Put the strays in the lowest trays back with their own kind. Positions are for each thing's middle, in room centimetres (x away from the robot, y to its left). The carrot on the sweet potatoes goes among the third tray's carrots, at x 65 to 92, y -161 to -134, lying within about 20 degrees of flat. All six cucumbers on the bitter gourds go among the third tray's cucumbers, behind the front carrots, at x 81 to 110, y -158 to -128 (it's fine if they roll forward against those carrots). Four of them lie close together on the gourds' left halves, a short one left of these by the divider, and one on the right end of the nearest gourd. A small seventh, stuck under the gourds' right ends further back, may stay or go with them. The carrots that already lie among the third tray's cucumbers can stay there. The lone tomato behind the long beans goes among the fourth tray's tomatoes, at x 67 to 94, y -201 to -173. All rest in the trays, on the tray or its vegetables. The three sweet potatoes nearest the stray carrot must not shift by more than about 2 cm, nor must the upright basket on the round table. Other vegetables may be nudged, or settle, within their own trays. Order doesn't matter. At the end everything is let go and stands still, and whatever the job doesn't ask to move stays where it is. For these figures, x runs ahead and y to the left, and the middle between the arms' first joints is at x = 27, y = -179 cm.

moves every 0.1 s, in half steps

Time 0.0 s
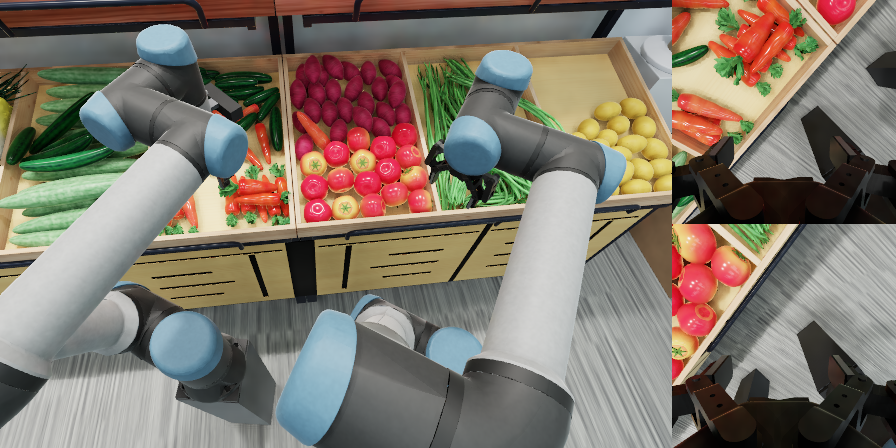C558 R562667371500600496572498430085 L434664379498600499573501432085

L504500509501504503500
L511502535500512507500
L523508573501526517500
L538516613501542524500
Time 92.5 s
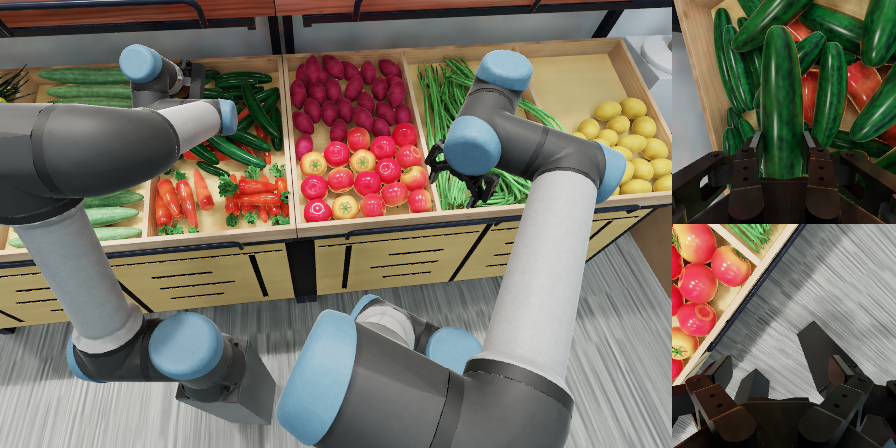C558 R562667371500600496572498430085 L401689472506578562489562423033

L498538499489500498490
L498538499491500499490
L498530499491500499490
L499522502
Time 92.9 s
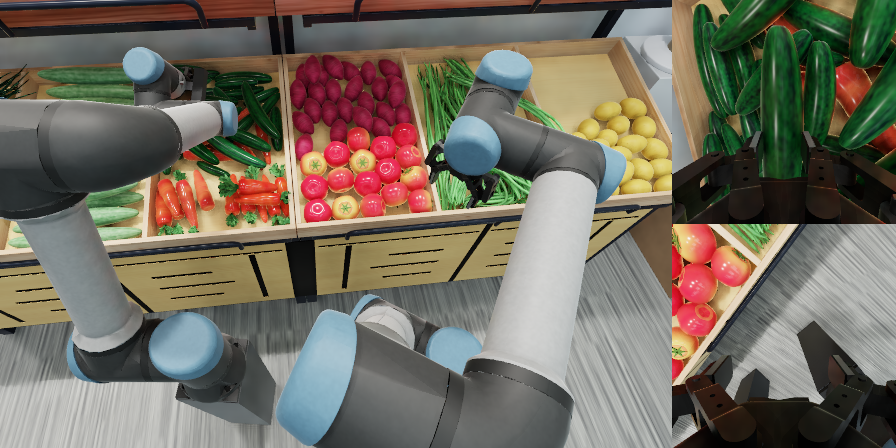C558 R562667371500600496572498430085 L401695471506581558489558419033

L499514502
L499510502500500500516
L499506502500500500516
L499506502500500500516
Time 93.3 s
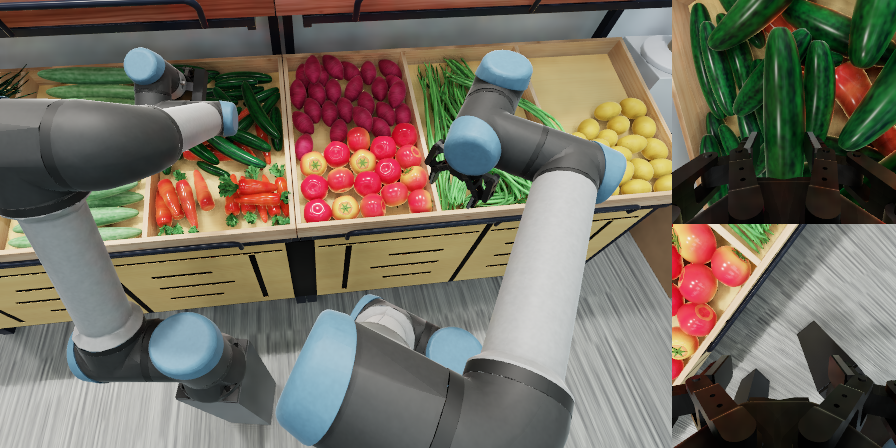C558 R562667371500600496572498430085 L401695472507581558489558419045

L500506500498500499509
L500506500
hold
hold
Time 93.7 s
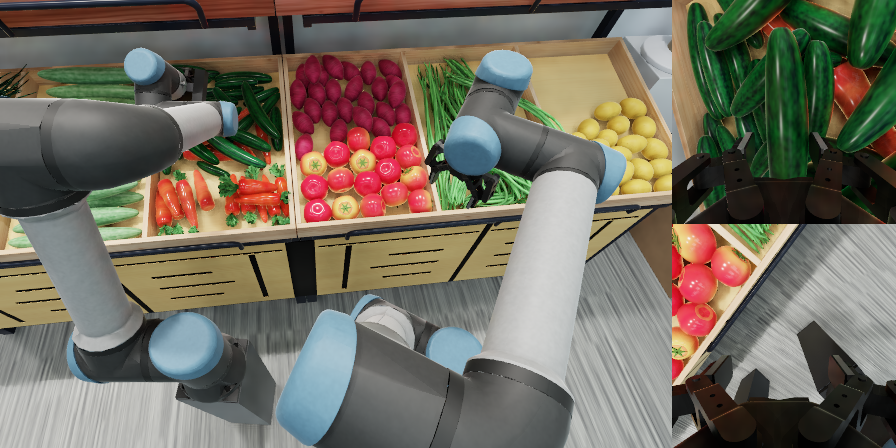C558 R562667371500600496572498430085 L401696471507582557489558419049

hold
hold
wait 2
L500490493500500500513
L498480485500500500513
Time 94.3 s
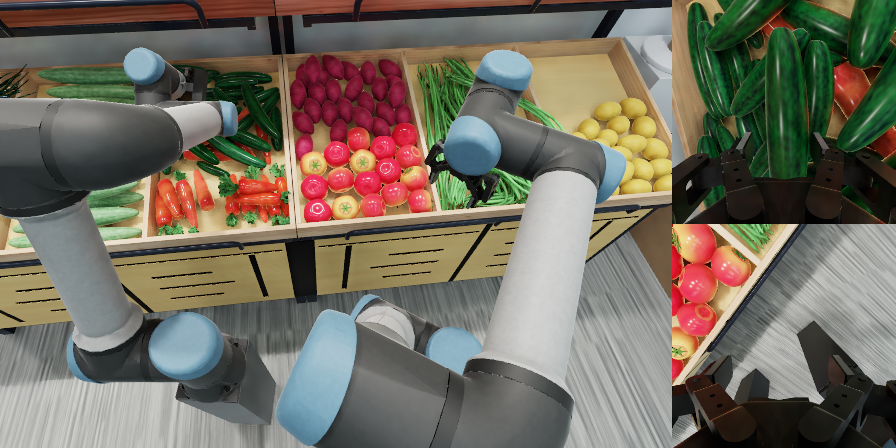C558 R562667371500600496572498430085 L401696471507582557489558419056

L498472480500500500511
L499472478
L499472478
L499470476
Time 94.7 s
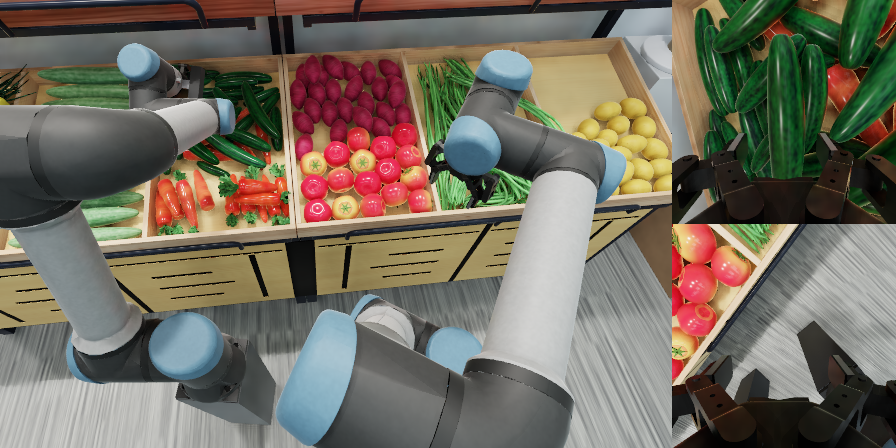C558 R562667371500600496572498430085 L401691468507582557489558419062

L499470476
L500472477
L500474477500500500523
L501472475500500500523
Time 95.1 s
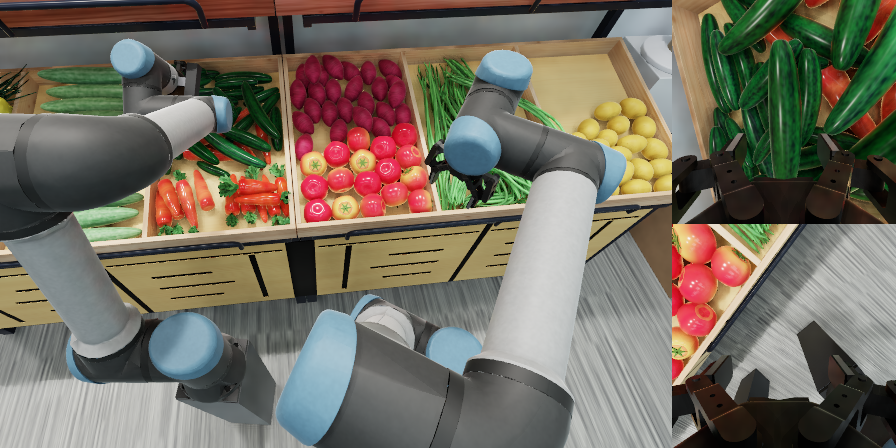C558 R562667371500600496572498430085 L401686464507582557490558419069

L501472475500500500522
L501472475500500500510
L501472475
L501472475
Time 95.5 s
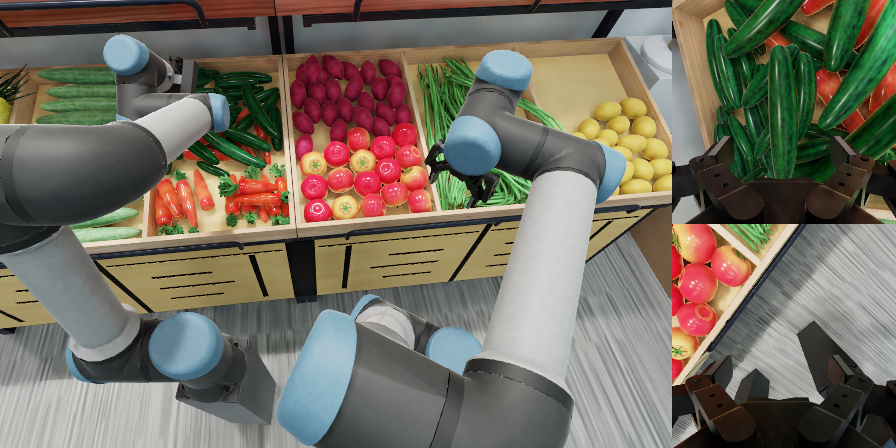C558 R562667371500600496572498430085 L401682460507582557490558419085

L501472475
L500474477
L501482484
L501492491
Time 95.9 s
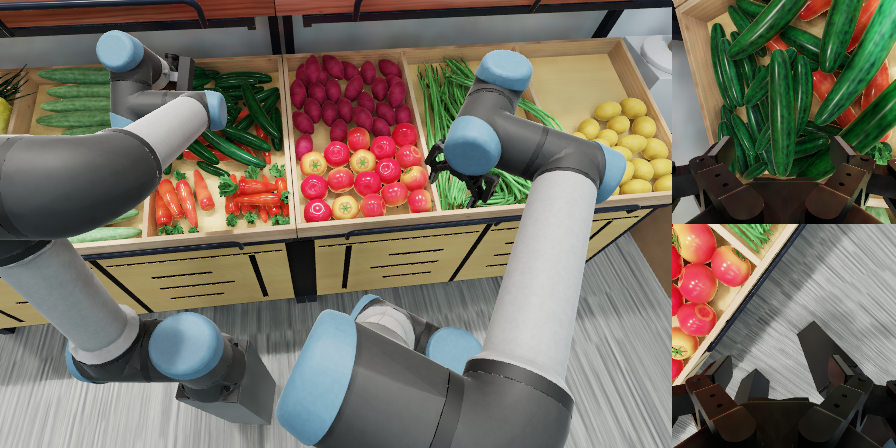C558 R562667371500600496572498430085 L401678457507582557490558419085

L500498496
L500500496
L502498497
hold
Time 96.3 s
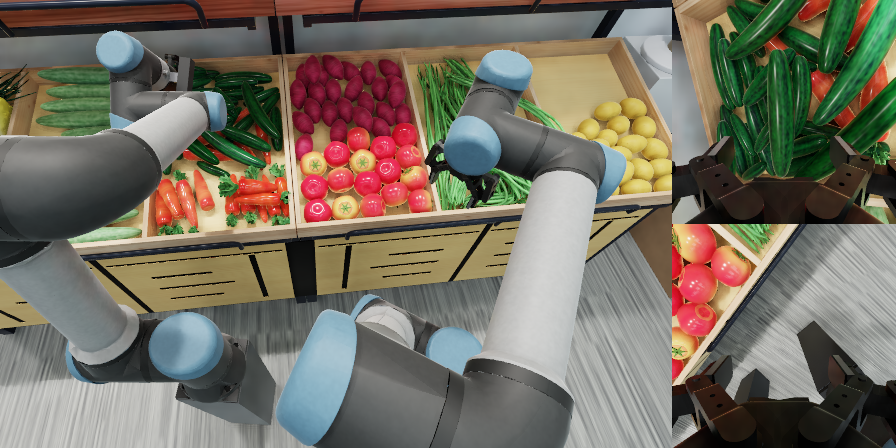C558 R562667371500600496572498430085 L401678457507582557490557419085

hold
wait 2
R504498509
R517494534506502499500
R536486571511506497500
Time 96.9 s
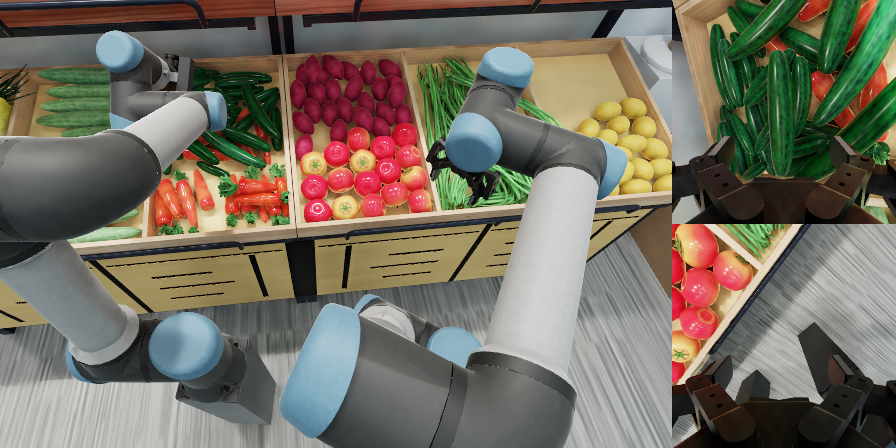C558 R563666374500600498571499430085 L401678457507582557490558419085

R555480613518510494500
R575476649521512492500
R591478680527514491500
R604482705531516491500
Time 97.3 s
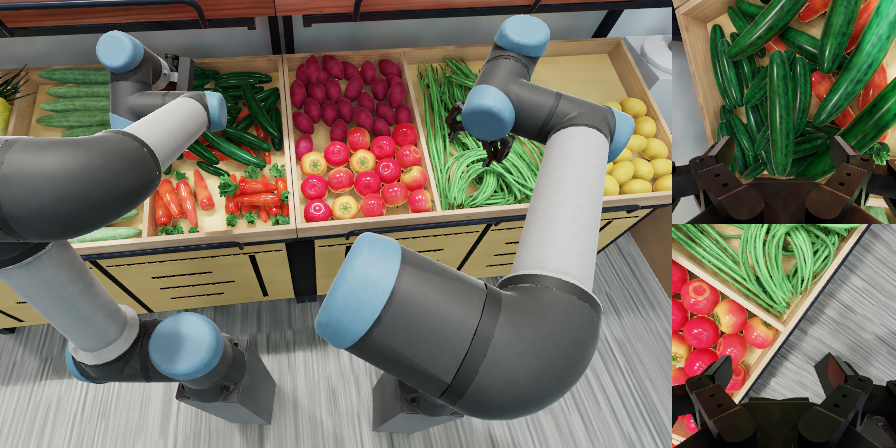C558 R575663396505599509567504426085 L401678457507582557490558419085

R616490724536516492500
R624502736537518493500
R631516741537518493500
R632532739539518494500
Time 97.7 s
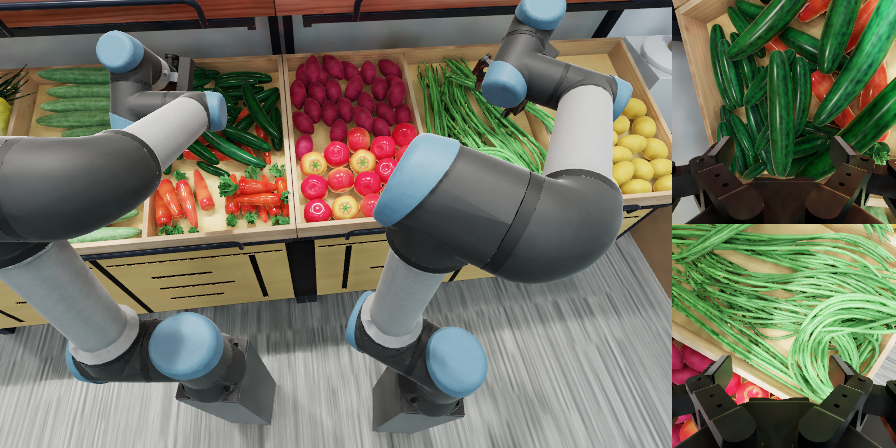C558 R599663443513593533558520421085 L401678457507582557490558419085

R632548732540516492500
R626560719542516493500
R619570700539514494500
R607580677537514497500
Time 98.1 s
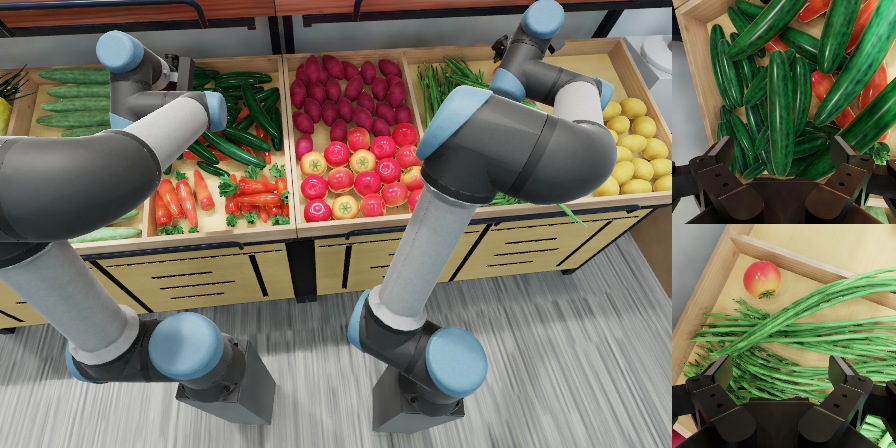C558 R621674482521582554552537423085 L401678457507582557490558419085

R596586653533512497500
R581586628530510497500
R566580602528508496500
R552570576523506498500
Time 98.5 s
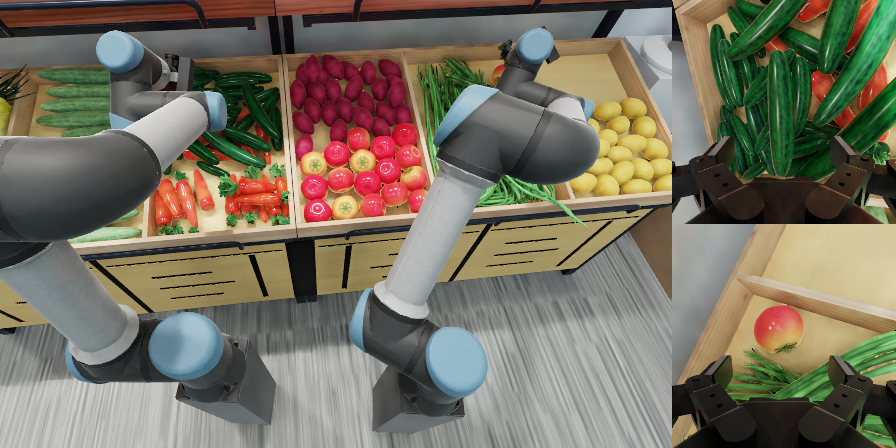C558 R634687503525571566549549428085 L401678457507582557490558419085

R537554554517504499500
R525534532510502499500
R513516513
R505506503
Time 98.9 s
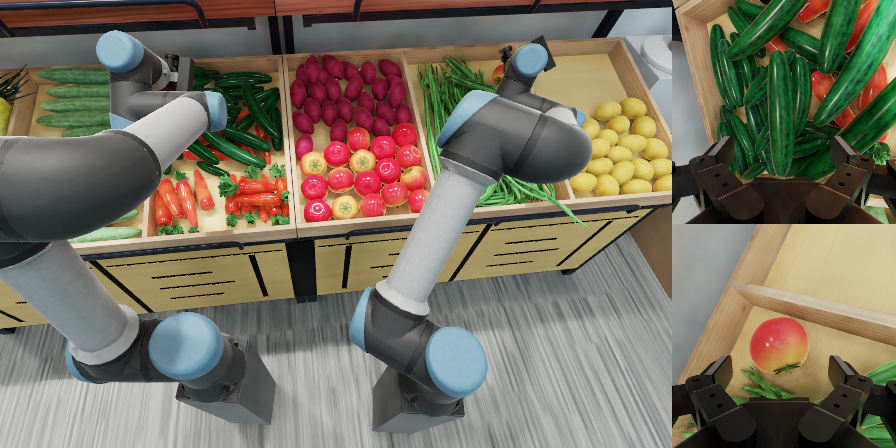C558 R638694510527565571548554431085 L401678457507582557490558419085

R504502500
hold
hold
hold
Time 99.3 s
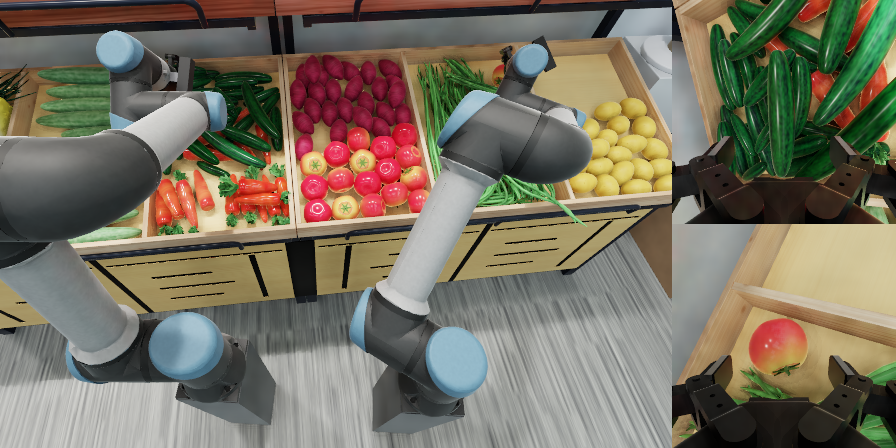C558 R639694510527565571548554431085 L401678457507582557490558419085

hold
R501508510494502499500
R503516518490502496500
R501522524487502494500
R501524524485500493500
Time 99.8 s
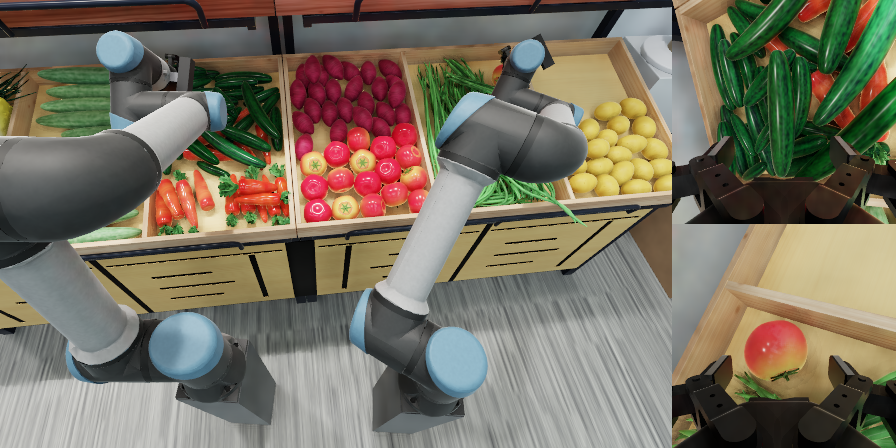C558 R640697513530568567548549428085 L401678457507582557490558419085

R497516520489500495500
R497518520489500495500
R497520520489502495500
R499524525485502493500
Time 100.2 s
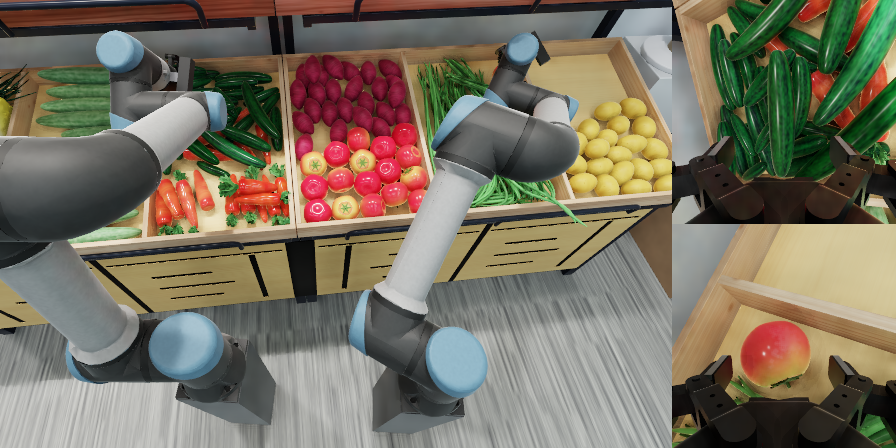C558 R640700516532572561549543424085 L401678457507582557490558419085

R499524525485502493500
R496518518489500495500
R498518518493500496500
R501520517
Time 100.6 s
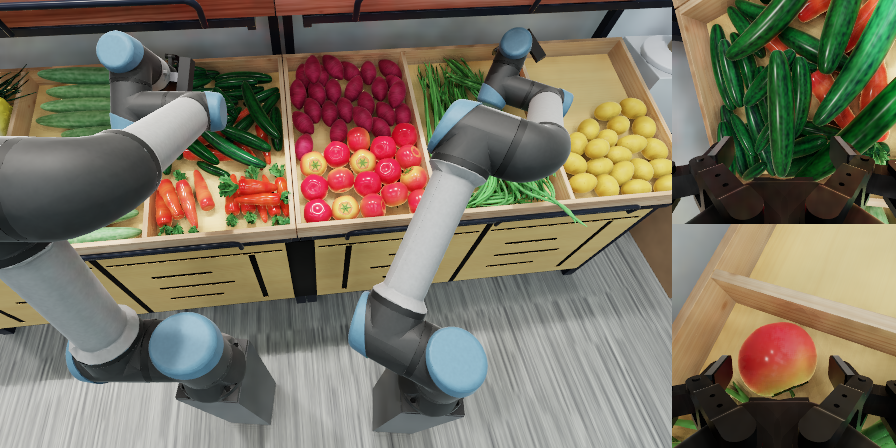C558 R641703520535574557549537421085 L401678457507582557490558419085

R504526521497500498500
R504528521
R504528521494500499500
R502520515
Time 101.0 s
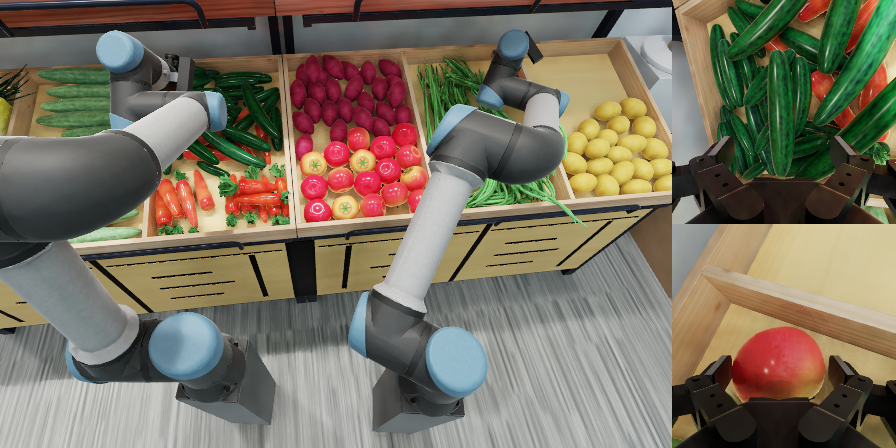C558 R643708523536575556549535420085 L401678457507582557490558419085

R499512509
R497508505
R496506502500498500468
R494504501500498500468
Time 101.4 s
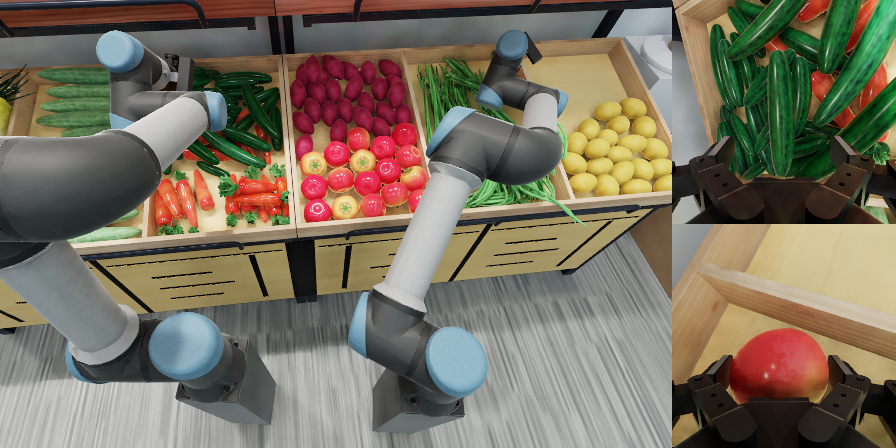C558 R643709524536575555550535420078 L401678457507582557490558419085

R494502501500498500470
R497500501498500499480
R497500501498500499481
R496500500498500499481
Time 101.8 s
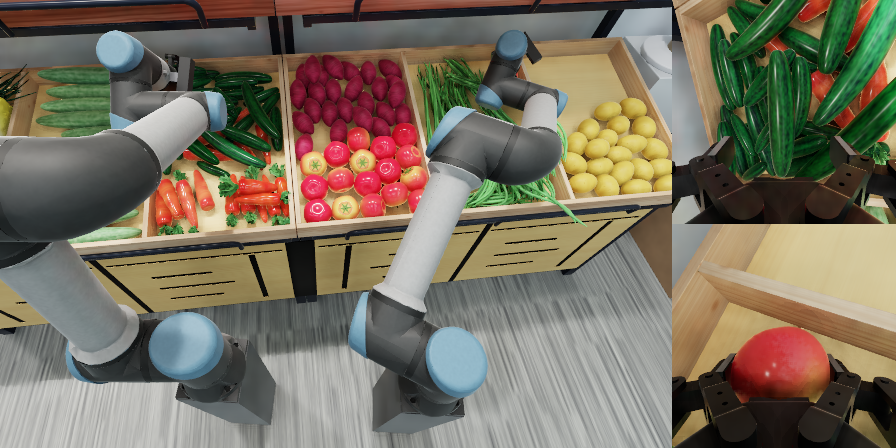C558 R643709524536575555550534420072 L401678457507582557490558419085

R497500501500500500482
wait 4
R498488499502500501490
R499476497504500500490
R499466497506500501490
R502462497509500501490
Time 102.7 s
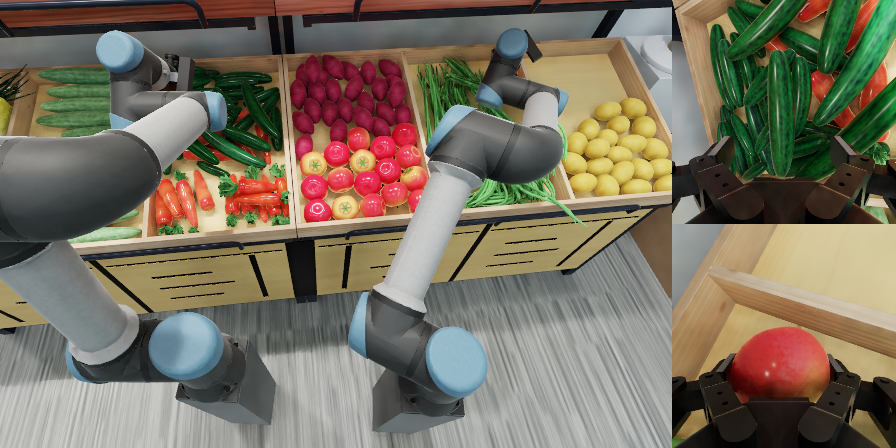C558 R642706524535574557550536421072 L401678457507582557490558419085

R505466496506500501490
R506464494518500502490
R507460493527500502490
R508454491537502504490
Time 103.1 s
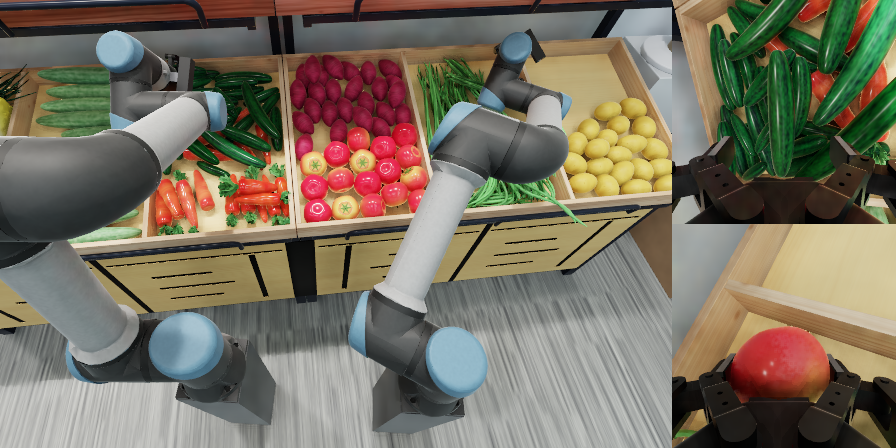C558 R642701523534568565550546426072 L401678457507582557490558419085

R509454489537502504490
R510456487537502504490
R508456486537500504490
R508468491524500503490
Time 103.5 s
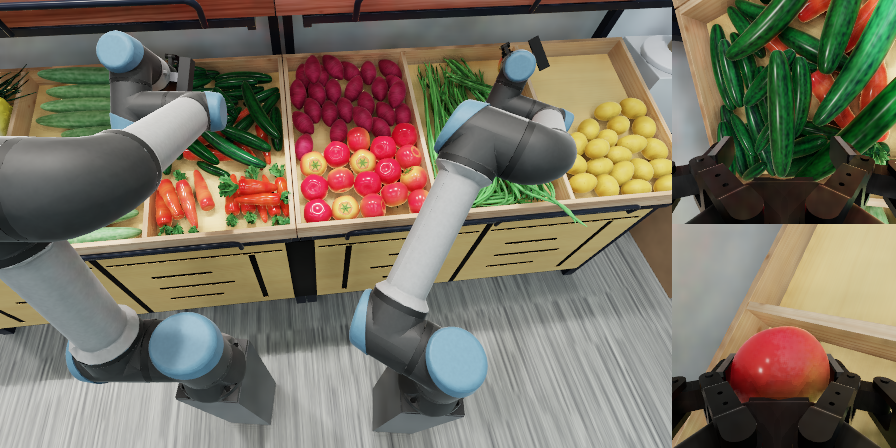C558 R642695521532553578548562438071 L401678457507582557490558419085

R506480494512500500490
R507488497
R507488497
R506488499
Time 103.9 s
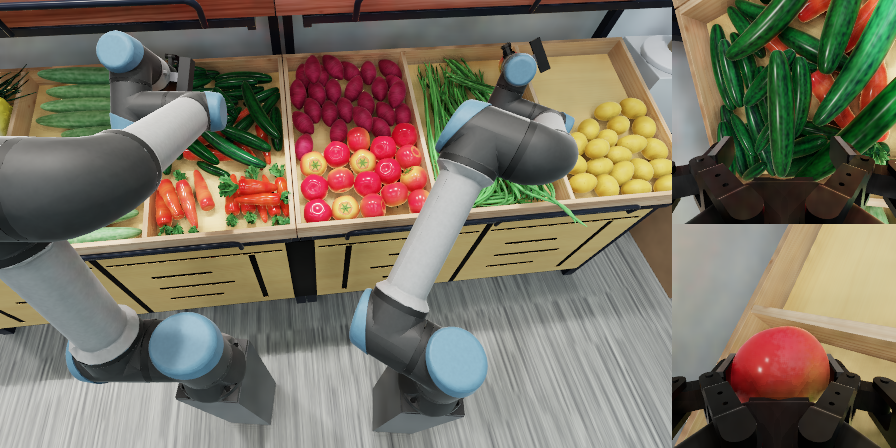C558 R642695521532551579548564439071 L401678457507582557490558419085

R506488499
R506492499
R503494499
R503496499
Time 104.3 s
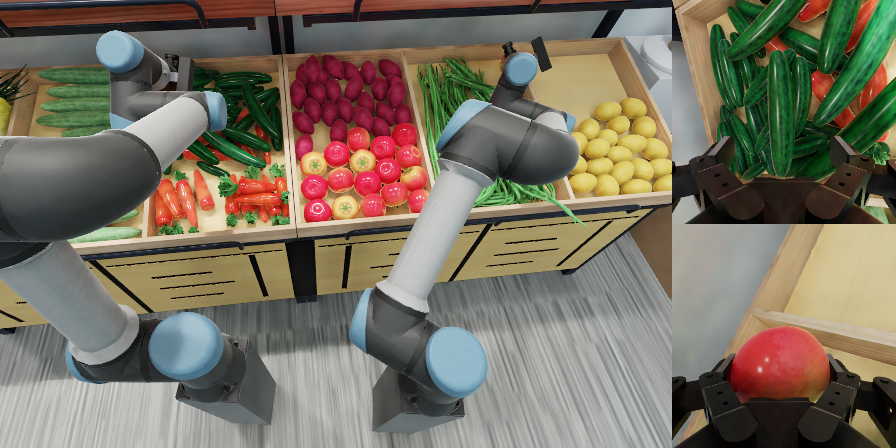C558 R643694521533551580548564440071 L401678457507582557490558419085

hold
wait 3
R487498499497500501490
R450492497494496499490
R394482489487490499490
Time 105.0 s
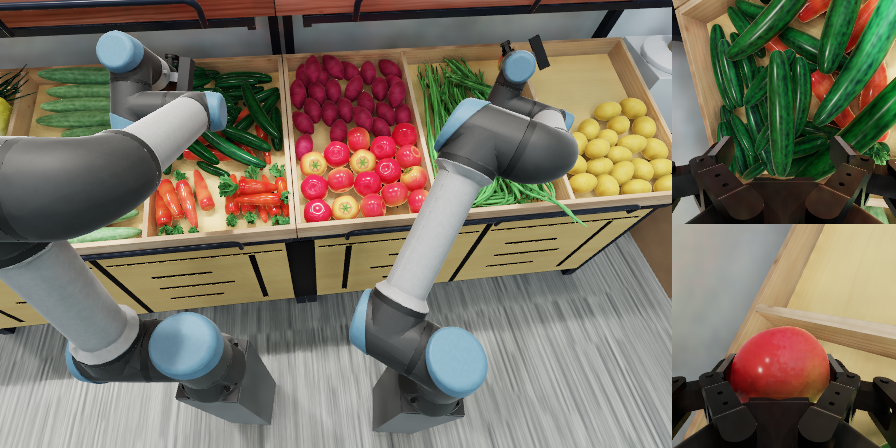C558 R638692521532553579549562439071 L401678457507582557490558419085

R336476476480482497490
R286472455473476495490
R250472428468470492490
R225472394464466490490
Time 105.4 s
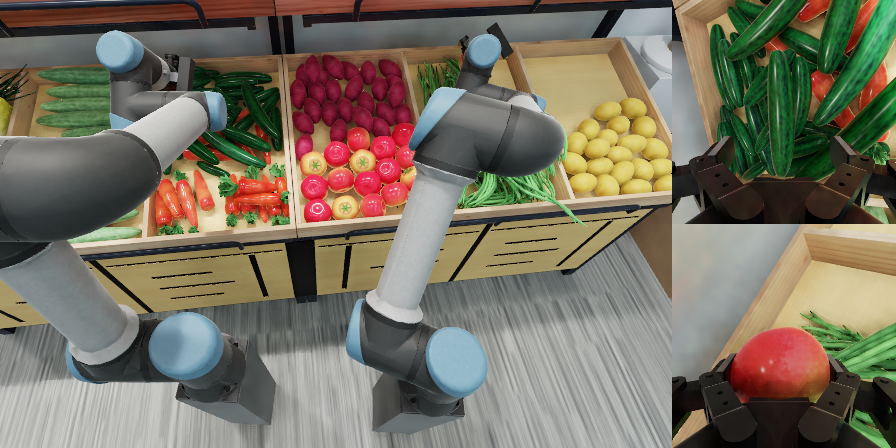C558 R601687511523564573560550438071 L401678457507582557490558419085

R216480358463462487490
R313490396476474490490
R319498374474472489490
R310506336471468487490
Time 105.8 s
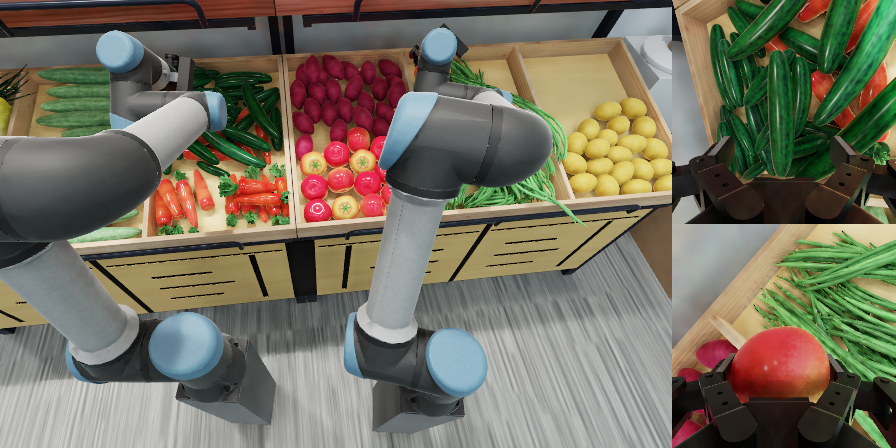C558 R563685489515575564574535443072 L401678457507582557490558419085

R332504354474472489490
R352510340475470487490
R356520315472468485490
R372520330475470487490
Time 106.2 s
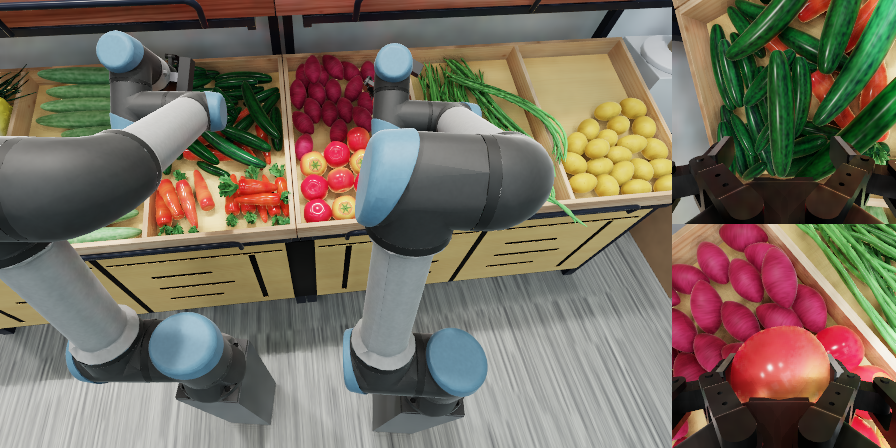C558 R533686457510584553587519455072 L401678457507582557490558419085

R398522334478472486490
R410532325478472486490
R395542273474464482490
R427538309479470485490
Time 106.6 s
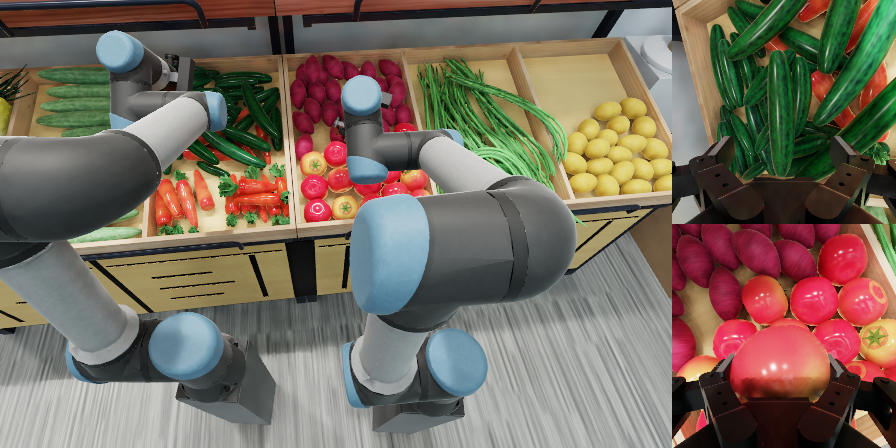C558 R517691425509590543595505469072 L401678457507582557490558419085

R452534353482476487490
R472524408489484491490
R488514458493492496490
R497508486
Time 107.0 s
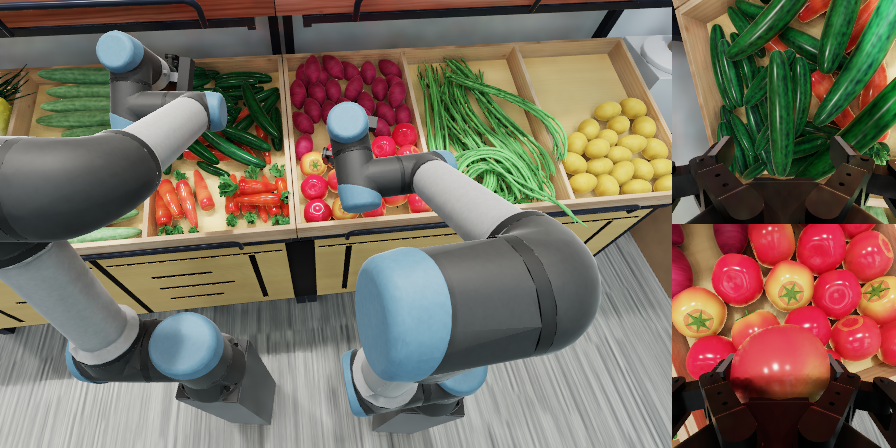C558 R512694409509592539598499478072 L401678457507582557490558419085

R498506496
R499504497
R499504497
R499504497
R498504499
R498504499
hold
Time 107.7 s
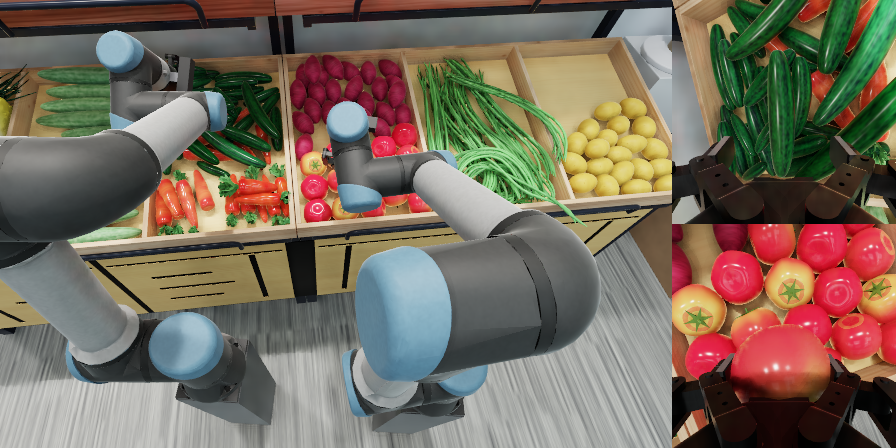C558 R512695409509592538598499478072 L401678457507582557490558419085

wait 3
R501512498491500499490
R501524498480500497490
R501532498473500498490
R500532500472500499490
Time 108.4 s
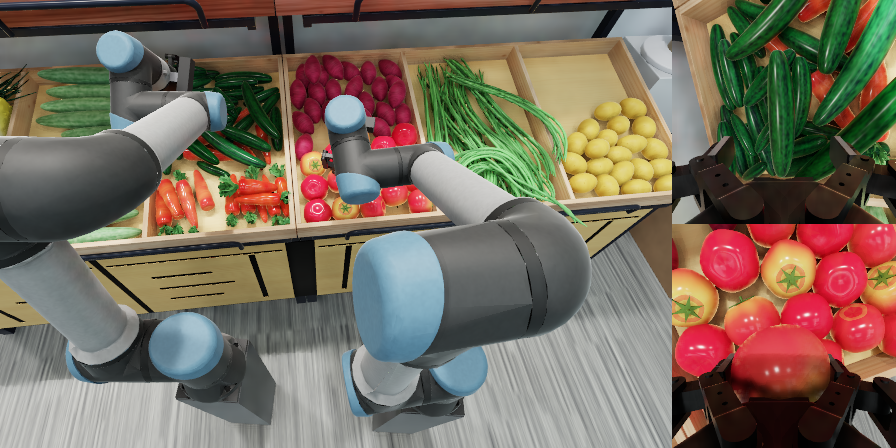C558 R512698408511595528598496479072 L401678457507582557490558419085

R500532500472500499490
R500530500473500498490
R502530501478500498490
R502530501484500499490
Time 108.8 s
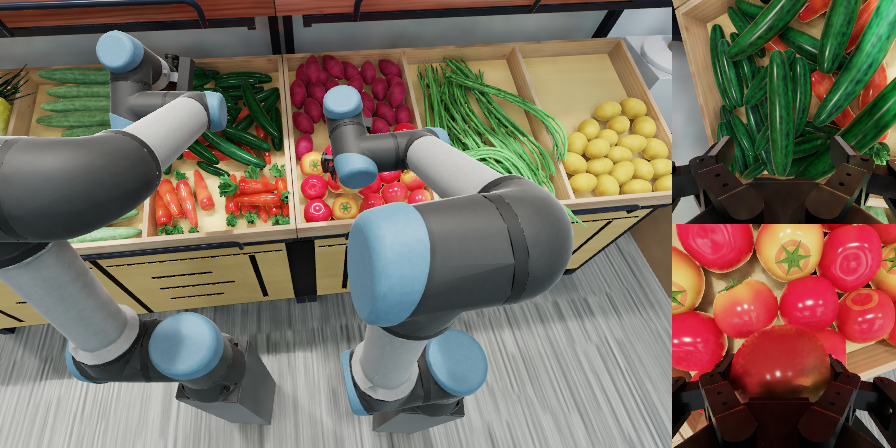C558 R512705408512599511597491480072 L401678457507582557490558419085

R501532503486500501490
R501532503487500499490
R501522503491500499490
R503512502
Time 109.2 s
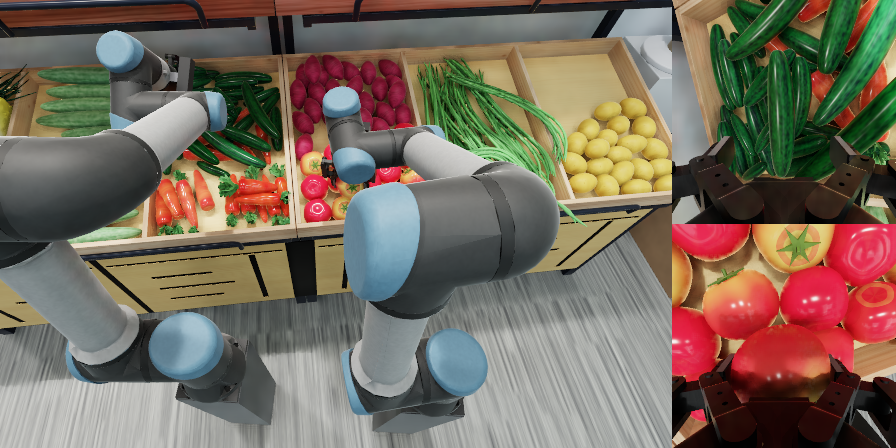C558 R512710408512599504597489481072 L401678457507582557490558419085

R501506503
R501504503500500500514
R501502503500500500513
R502500501500500500513
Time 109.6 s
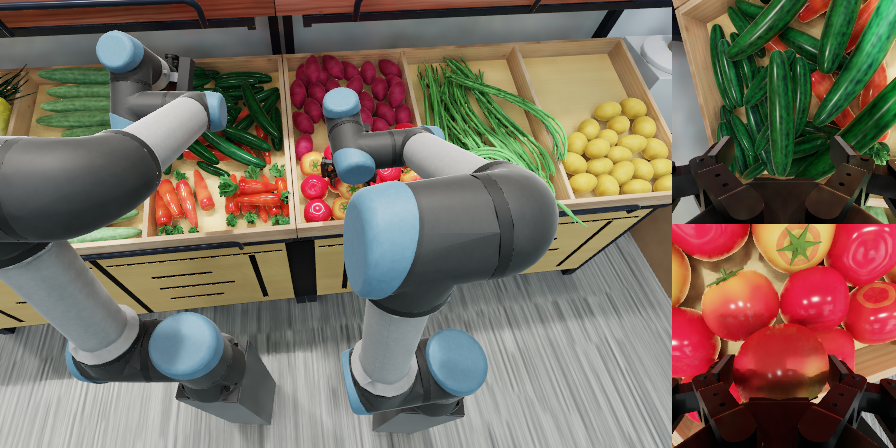C558 R512710408512599504597489481082 L401678457507582557490558419085

R502500501500500500506
hold
hold
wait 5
R498488499
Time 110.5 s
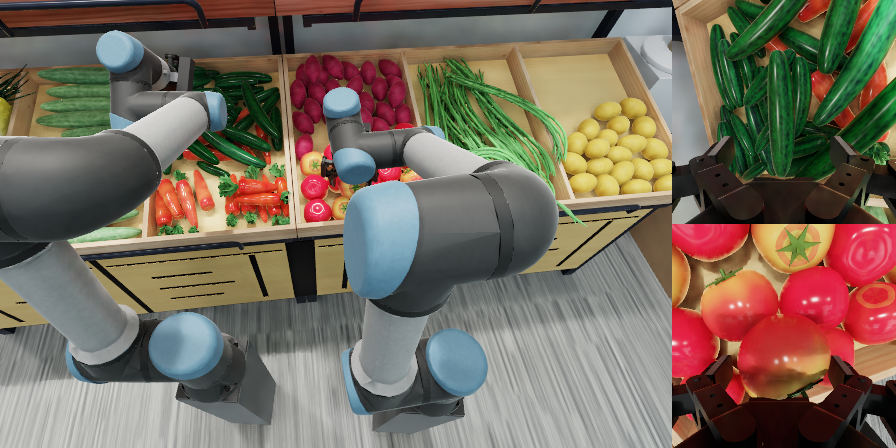C558 R512710408512599504597489481084 L401678457507582557490558419085

R498476496
R497466493
R495464492
R495464492
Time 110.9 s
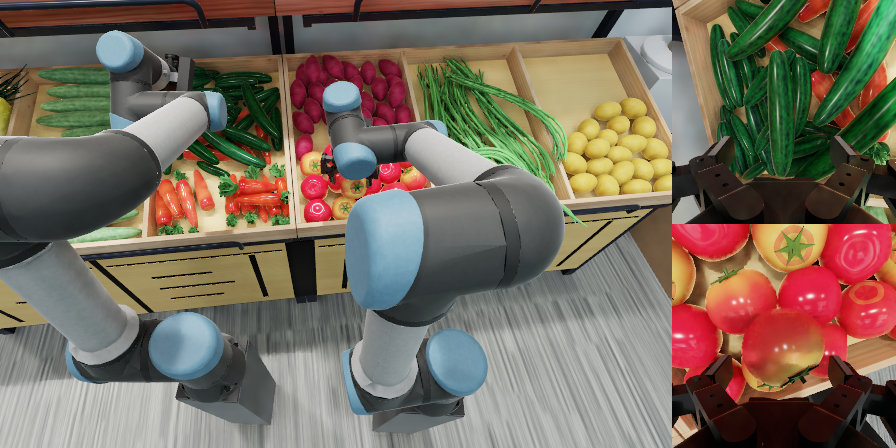C558 R512706407512599503597488481084 L401678457507582557490558419085

R495464492
R495462492
R495468492
R496470491
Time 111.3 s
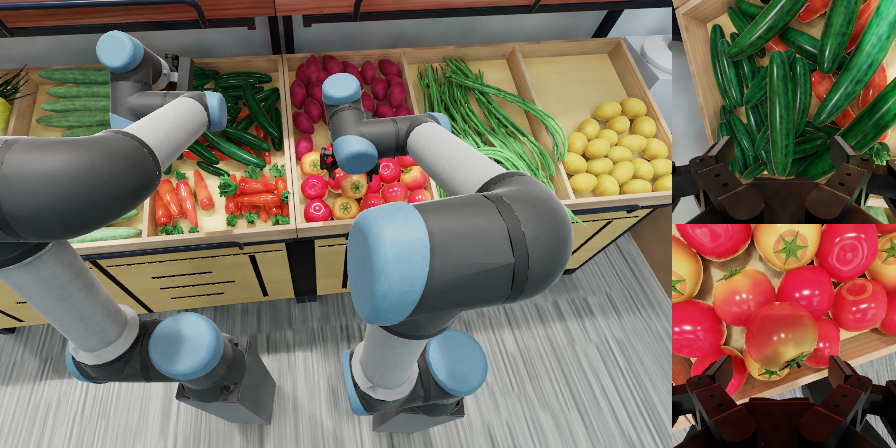C558 R512700406512599503597488481084 L401678457507582557490558419085

R496470488
R497464486
R497464486
R497464486
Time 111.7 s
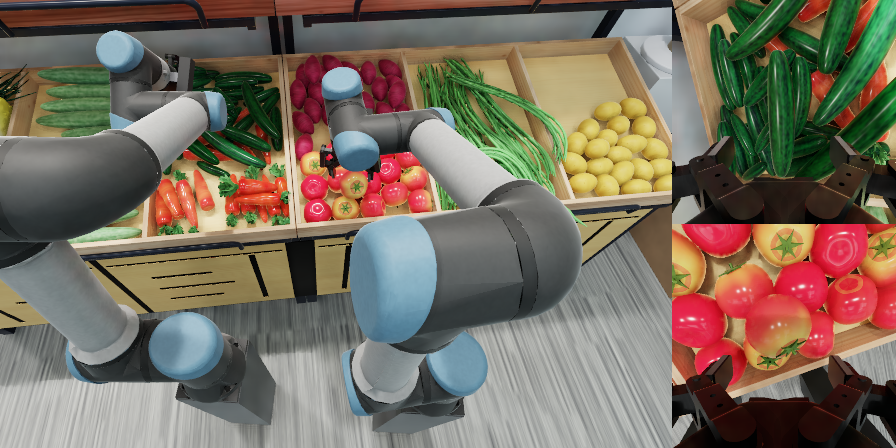C558 R512695404512599503597488481084 L401678457507582557490558419085

R495464485
R495462485
R496468488
R497480493
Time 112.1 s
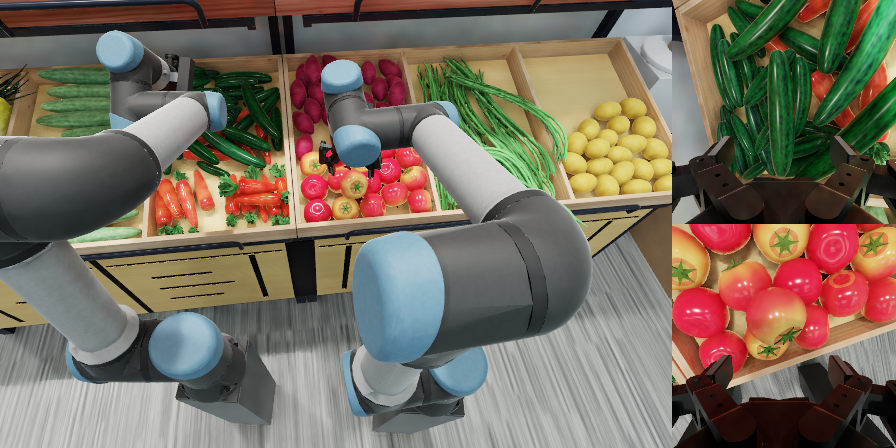C558 R512690401512599503597488481084 L401678457507582557490558419085

R497492498
R498496499
R498496499
R498496499
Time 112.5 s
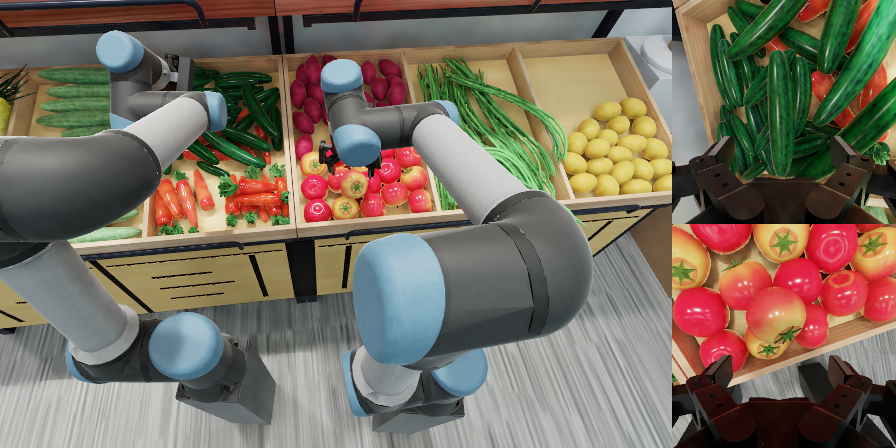C558 R512690401512599503597488481084 L401678457507582557490558419085

R498496499
R498496499
hold
hold
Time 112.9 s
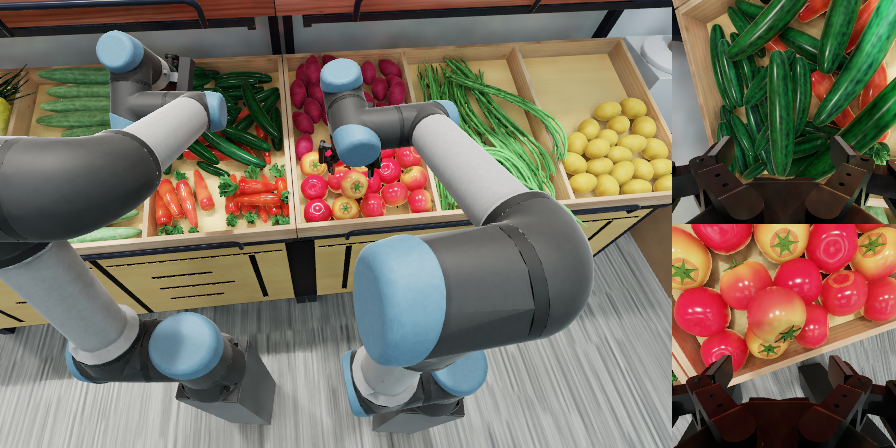C558 R511689401512599504597489481084 L401678457507582557490558419085

hold
hold
hold
hold
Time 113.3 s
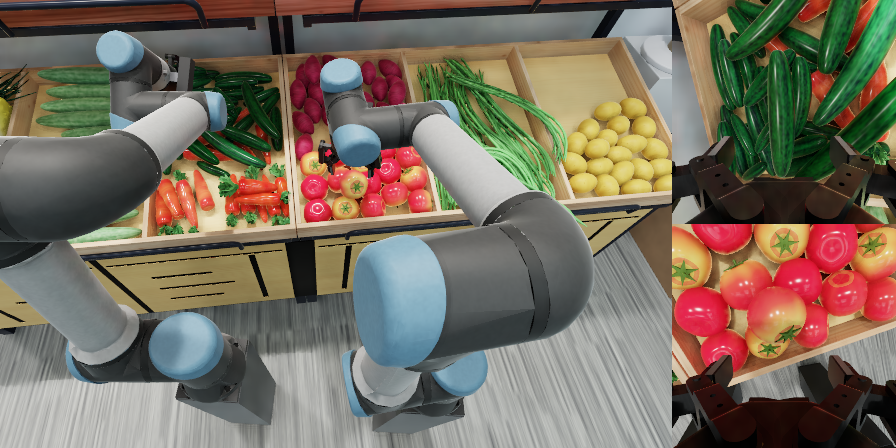C558 R511689401512599504597489481084 L401678457507582557490558419085

done
